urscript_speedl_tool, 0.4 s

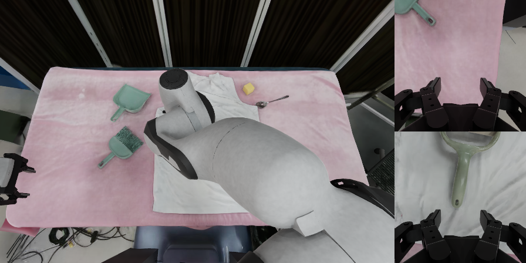R -53 748 297, 2 100 0, 17 0 -98, 60. L -515 646 86, 0 100 0, 1 0 -100, 60. Camera 851, 0 93 36, 100 0 0

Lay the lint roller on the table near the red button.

speedl(in_tool([0.073, -0.007, 0.003, 0.00, 0.01, 0.14]), a=5) # right
rq_move(77) # right
speedl(in_tool([0.000, 0.000, 0.000, 0.00, 0.00, 0.00]), a=5) # left
rq_move(76) # left
